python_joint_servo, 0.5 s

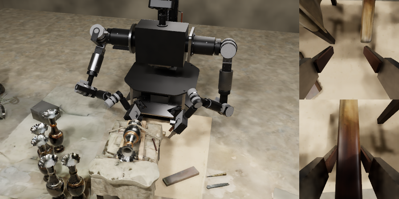R joints 131 -82 -137 -89 54 87 -35, 349 -54 113, 1 49 -87, 100 -3 -1, 37. L joints -101 -87 135 -118 -29 96 28, 400 150 157, 5 -52 -85, -100 -9 0, 59. Camera 1856 374 1426, -80 -20 -56, -24 97 0
right.servo_j([2.287, -1.429, -2.395, -1.550, 0.948, 1.513, -0.614])
right.gripper.move(0.037)
left.servo_j([-1.757, -1.514, 2.356, -2.060, -0.506, 1.668, 0.493])
left.gripper.move(0.059)

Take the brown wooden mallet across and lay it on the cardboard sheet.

right.servo_j([2.318, -1.486, -2.410, -1.498, 0.944, 1.518, -0.622])
right.gripper.move(0.000)
left.servo_j([-1.763, -1.649, 2.525, -2.041, -0.409, 1.710, 0.413])
left.gripper.move(0.058)
